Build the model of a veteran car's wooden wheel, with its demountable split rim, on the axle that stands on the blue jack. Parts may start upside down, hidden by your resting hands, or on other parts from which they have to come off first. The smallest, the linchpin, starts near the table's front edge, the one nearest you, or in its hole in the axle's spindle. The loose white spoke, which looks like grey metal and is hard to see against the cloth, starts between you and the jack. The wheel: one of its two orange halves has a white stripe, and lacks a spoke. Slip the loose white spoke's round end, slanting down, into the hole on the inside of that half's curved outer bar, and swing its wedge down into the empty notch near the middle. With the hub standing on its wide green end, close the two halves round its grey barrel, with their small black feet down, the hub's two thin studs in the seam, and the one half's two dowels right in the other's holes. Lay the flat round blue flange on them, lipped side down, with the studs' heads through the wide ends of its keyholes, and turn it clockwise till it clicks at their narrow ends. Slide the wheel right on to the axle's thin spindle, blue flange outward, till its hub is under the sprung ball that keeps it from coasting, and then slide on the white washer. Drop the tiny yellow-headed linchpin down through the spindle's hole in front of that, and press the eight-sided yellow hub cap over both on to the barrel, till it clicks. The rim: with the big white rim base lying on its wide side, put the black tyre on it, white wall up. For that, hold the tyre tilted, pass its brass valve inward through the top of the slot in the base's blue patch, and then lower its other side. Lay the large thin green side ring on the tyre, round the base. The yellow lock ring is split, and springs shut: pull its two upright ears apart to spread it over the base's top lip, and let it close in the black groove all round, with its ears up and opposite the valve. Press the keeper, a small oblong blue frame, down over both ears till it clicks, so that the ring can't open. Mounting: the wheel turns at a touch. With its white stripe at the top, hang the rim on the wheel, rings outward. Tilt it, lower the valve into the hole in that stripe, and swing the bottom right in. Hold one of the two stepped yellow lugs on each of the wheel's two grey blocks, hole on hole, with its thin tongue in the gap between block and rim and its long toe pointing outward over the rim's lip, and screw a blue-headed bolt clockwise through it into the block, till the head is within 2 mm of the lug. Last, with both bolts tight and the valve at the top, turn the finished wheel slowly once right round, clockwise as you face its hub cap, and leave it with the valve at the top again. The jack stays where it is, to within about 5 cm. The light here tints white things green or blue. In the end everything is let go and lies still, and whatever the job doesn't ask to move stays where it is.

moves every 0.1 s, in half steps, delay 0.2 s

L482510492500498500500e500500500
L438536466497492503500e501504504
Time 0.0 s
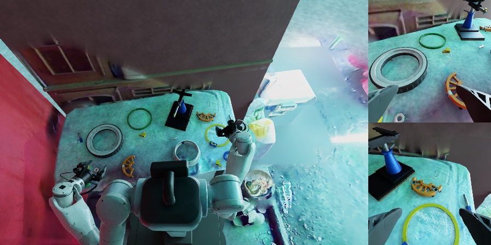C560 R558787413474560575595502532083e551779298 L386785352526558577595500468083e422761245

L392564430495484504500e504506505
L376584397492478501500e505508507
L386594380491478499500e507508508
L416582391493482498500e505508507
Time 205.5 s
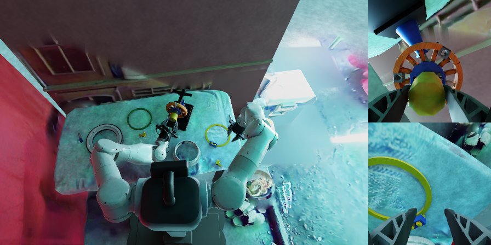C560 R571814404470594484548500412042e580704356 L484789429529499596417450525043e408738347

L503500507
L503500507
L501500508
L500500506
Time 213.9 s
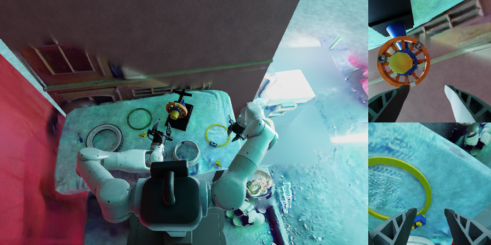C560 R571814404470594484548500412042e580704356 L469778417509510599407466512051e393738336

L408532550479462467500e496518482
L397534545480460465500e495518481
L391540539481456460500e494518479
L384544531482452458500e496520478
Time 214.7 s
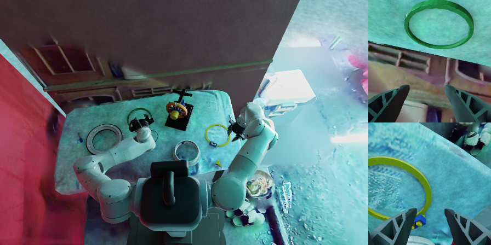C560 R571814404470594484548500412042e580704356 L427794433467547582412516456051e391745328

L384548482490444446500e493516471
L388546474492442445500e491514469
L394546468494442445500e491512469
L399538464498440443500e491510469
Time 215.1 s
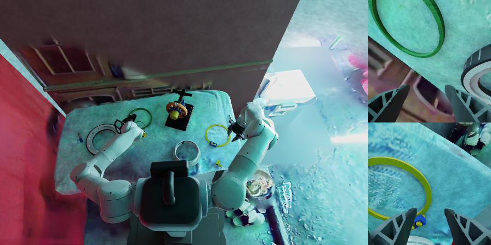C560 R571814404470594484548500412042e580704356 L406803431462567564443537427051e390748323

L403536458498440445500e490510467
L409530457501440446500e491508469
L413524456504440447500e492508469
L417516456505442451500e491506469
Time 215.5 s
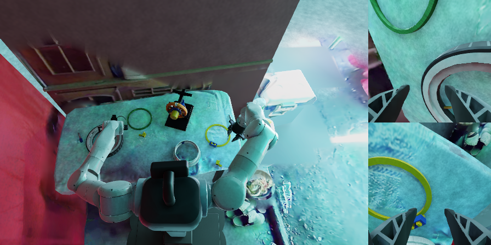C560 R571814404470594484548500412042e580704356 L386811424471584546498548412051e388750316

L424512458508444452500e491504469
L427508459508446454500e491502471
L429502460509450456500e492502473
L435496463510452460500e492502473
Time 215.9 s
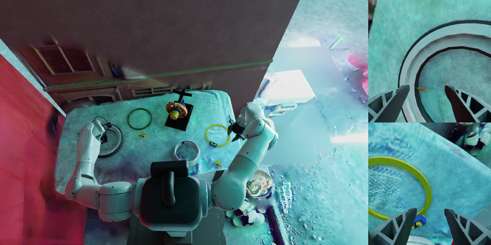C560 R571814404470594484548500412042e580704356 L368815414489591541557539428051e386751309

L438492466509454462500e493500475
L443490468511458466500e494500479
L446488471510462470500e494500479
L453490473509468473500e496498482
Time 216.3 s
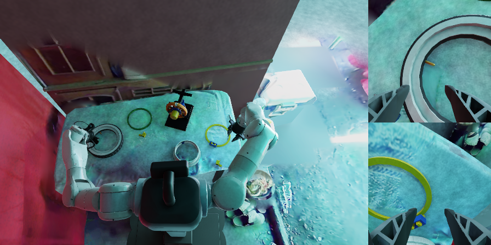C560 R571814404470594484548500412042e580704356 L356814407502589546587522455051e385752304

L459486477508472476500e496498484
L464488479507476480500e497498486
L473490485507482485500e498498488
L480494486505486490500e498500490
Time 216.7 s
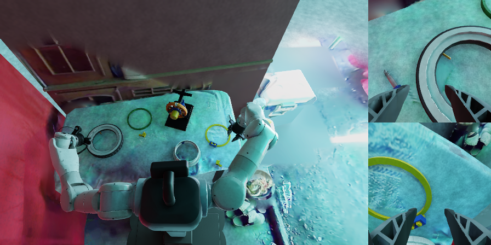C560 R571814404470594484548500412042e580704356 L347811402507584554597506477051e384751301

L486496492502492495500e498500494
L495498498e499500498
hold
hold
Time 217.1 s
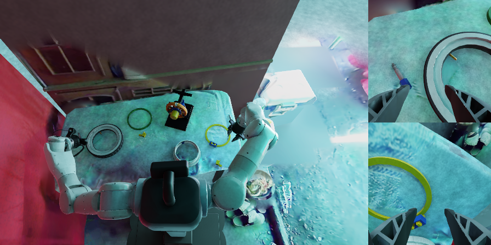C560 R571814404470594484548500412042e580704356 L343810400508582557599500485051e383751299

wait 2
L503508507500500500482
L503518514500500500482
L506524517500500500490
L504522516
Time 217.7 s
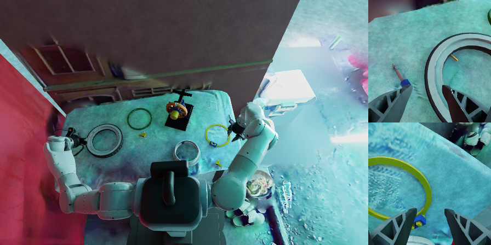C560 R571814404470594484548500412042e580704356 L343810401508582557599500485039e384751300

L503518514
L502518512
L504516511
L504514509
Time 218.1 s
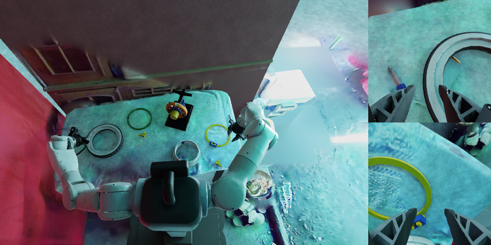C560 R571814404470594484548500412042e580704356 L344814404508582557599500485033e385752304

L503512507
L503514507
L503514507
L502512506
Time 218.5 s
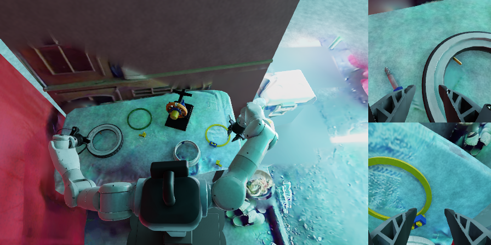C560 R571814404470594484548500412042e580704356 L344816406508582557599500486033e386752306

L500510506
L502508506
L502508506
L502510506
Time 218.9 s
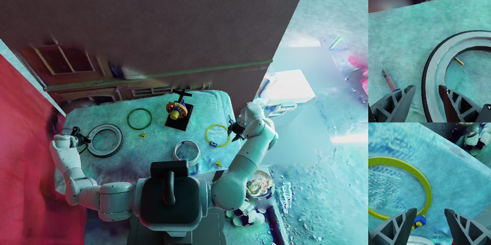C560 R571814404470594484548500412042e580704356 L344818407508582557599500486033e386753308

L502510506
L501508504
L501506504
L501506504
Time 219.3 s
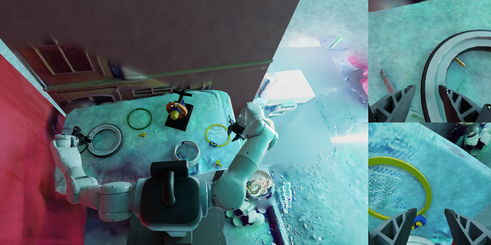C560 R571814404470594484548500412042e580704356 L345819408508582557599500486033e387753309

L504508505
L502510506
L502510506
L501508504
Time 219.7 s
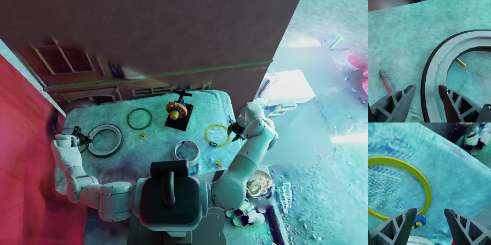C560 R571814404470594484548500412042e580704356 L345820409508582557599500486033e387752311

L503506503
L503504501
hold
L501502502500500500475
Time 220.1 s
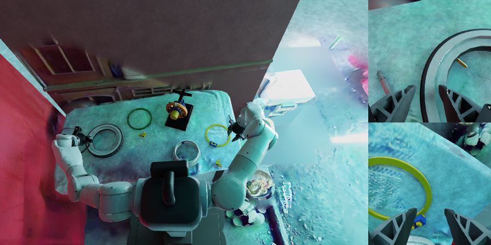C560 R571814404470594484548500412042e580704356 L345821409508582557599500486033e388752312

L501502502500500500475
L503502501500500500487
L502502499500500500490
L502502499500500500490
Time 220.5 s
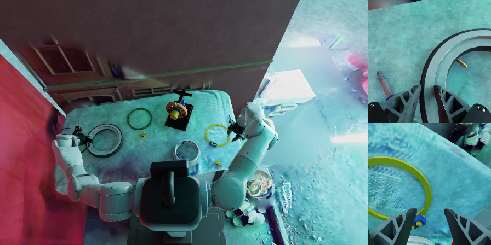C560 R571814404470594484548500412042e580704356 L345821409508582557599500486019e388752312

L500502500499500498490
hold
hold
hold
